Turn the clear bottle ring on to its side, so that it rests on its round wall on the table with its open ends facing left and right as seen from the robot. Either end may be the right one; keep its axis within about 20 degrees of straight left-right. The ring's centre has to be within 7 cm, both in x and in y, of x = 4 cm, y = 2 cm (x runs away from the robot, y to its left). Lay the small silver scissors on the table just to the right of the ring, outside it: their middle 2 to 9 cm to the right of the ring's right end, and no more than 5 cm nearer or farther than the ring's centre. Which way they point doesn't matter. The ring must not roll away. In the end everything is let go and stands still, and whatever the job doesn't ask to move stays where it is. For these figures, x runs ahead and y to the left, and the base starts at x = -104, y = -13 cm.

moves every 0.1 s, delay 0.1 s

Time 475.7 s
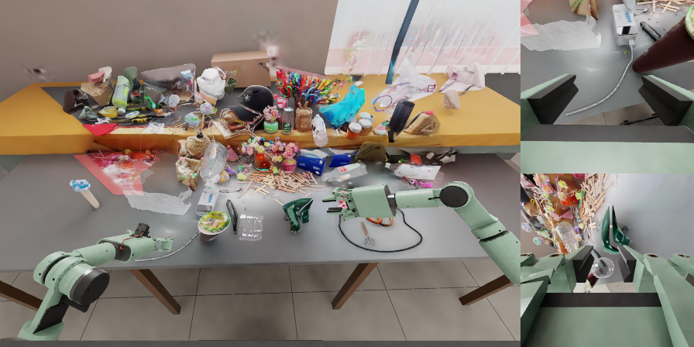C545 R559659369437565542545575452033e653629273 L419670345514577563597501477077e391643227 E500545

R538532526507491475500e475508518
R540531523505490475500e474507517
R541531517502490475500e472506518
R541529510498489476500e471505518
R540527502495488478500e472504518
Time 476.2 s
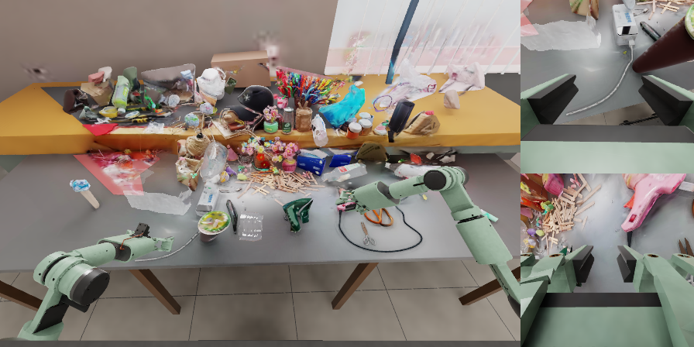C545 R581677380465585539584547472033e640633281 L419670345514577563597501477077e391643227 E500545

R536524496493488480500e473503516
R531521489491489482500e473501516
R527518484489489485500e474500514
R522514481488489488500e476499514
R516510480488490491500e479499512
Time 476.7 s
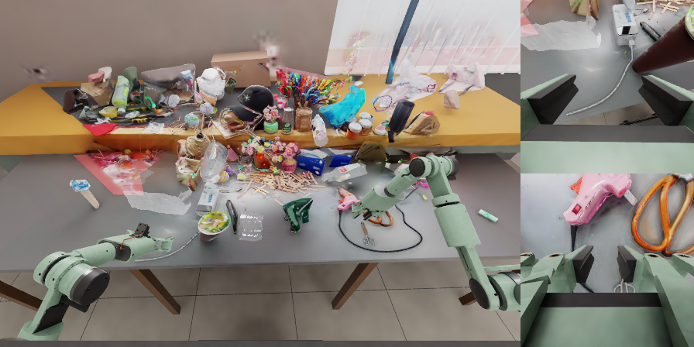C545 R600689375491598518599511490033e626634290 L419670345514577563597501477077e391643227 E500545

R512507481489492493500e482498510
R508504483491493495500e485498508
R504502487493495497500e489499505
R502501492496497498500e494499503
R501500498e498500501
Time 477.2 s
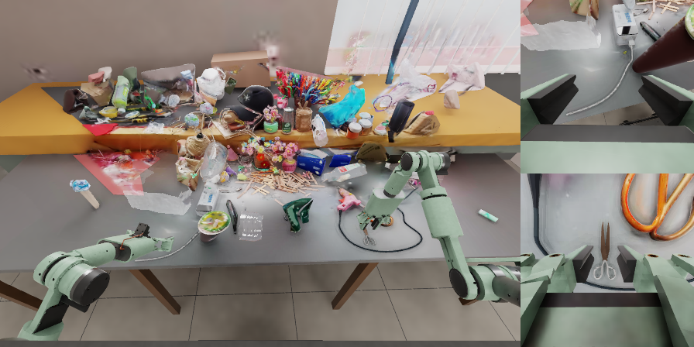C545 R605692366500600500600500502033e618634294 L419670345514577563597501477077e391643227 E500545

hold
hold
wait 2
R499501499500501500500
R499503499
R499503499500501500500
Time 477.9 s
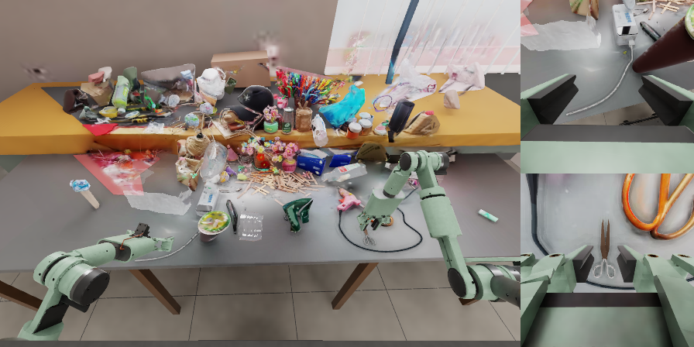C545 R605693365500600500600500503033e617634294 L419670345514577563597501477077e391643227 E500545

R499503499500502500500
R499503500
R499503500500501500495
R499503499500501500495
R499503499
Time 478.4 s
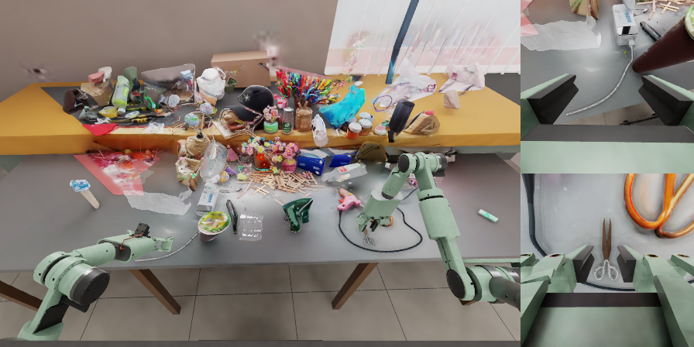C545 R604694365500600500600500501030e617634294 L419670345514577563597501477077e391643227 E500545

R499504499500501500500
R500502500
R500502500
R500504500
R500504500
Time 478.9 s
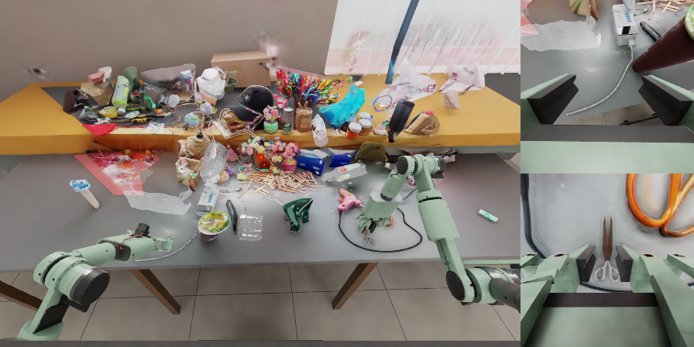C545 R604696365500600500600500500028e616635293 L419670345514577563597501477077e392643227 E500545

hold
R500502500
R500503500
R500503500
R500503500
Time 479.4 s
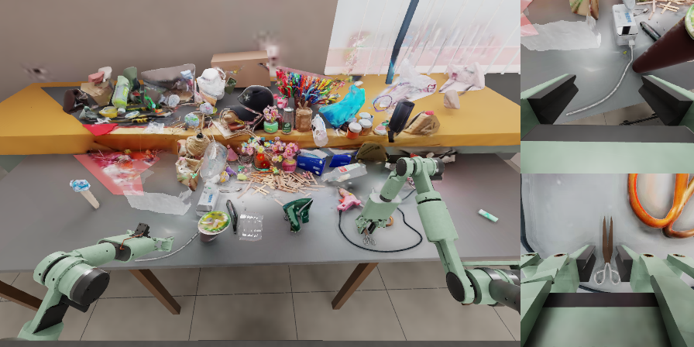C545 R604698365500600500600500500028e616635293 L419670345514577563597501477077e391643227 E500545

R500503500
R500500500
R500500500
R500500499
R500498499
R500498500
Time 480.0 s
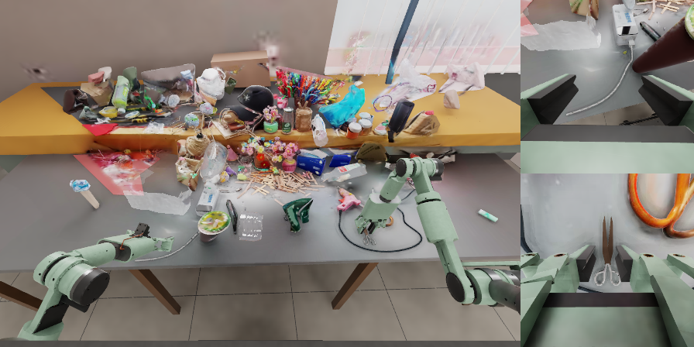C545 R604698365500600500600500499028e616635292 L419670345514577563597501477077e392643227 E500545

hold
hold
R500499500500500500480
R500499499500500500480
R500499500500500500487
hold
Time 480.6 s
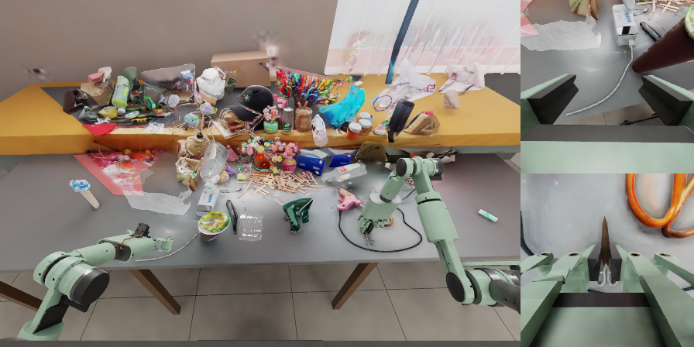C545 R604698365500600500600500499011e616635293 L419670345514577563597501477077e392643227 E500545

hold
hold
R500493500500500500504
R500486500
R497478499
R494472499
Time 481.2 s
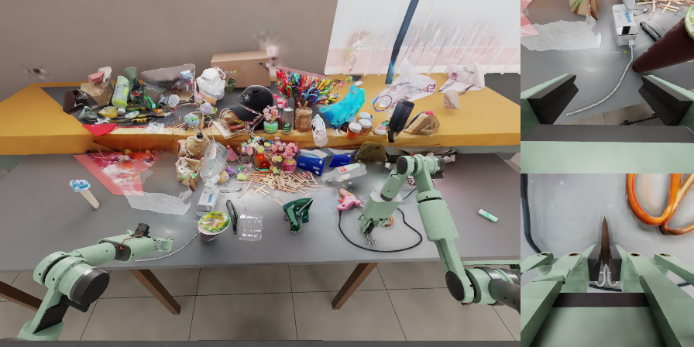C545 R603694364500600499600500500011e615635293 L419670345514577563597501477077e392643227 E500545

R484473495500503500500
R475475491500505500500
R469476488500505500500
R466476487500505500500
R464475486500505500500
